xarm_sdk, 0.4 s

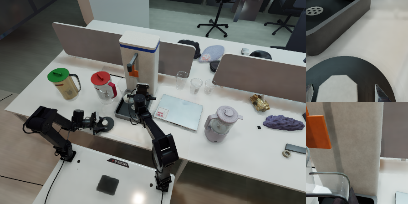R 440 -51 273, 96 24 -14, 23 -97 -11, 8. L 262 178 31, 47 -78 -42, -86 -51 -1, 69. Camera -210 -290 1056, 58 15 -80, 27 -96 1
right.set_servo_cartesian([439.6, -51.5, 272.6, -141.1, -79.9, -25.3])
right.set_gripper_position(74)
left.set_servo_cartesian([261.9, 177.7, 31.0, -178.3, -65.3, -60.6])
left.set_gripper_position(672)

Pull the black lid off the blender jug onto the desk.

right.set_servo_cartesian([470.5, -51.9, 286.1, -138.7, -79.6, -28.2])
right.set_gripper_position(0)
left.set_servo_cartesian([260.1, 177.4, 29.9, -179.9, -65.1, -59.4])
left.set_gripper_position(680)
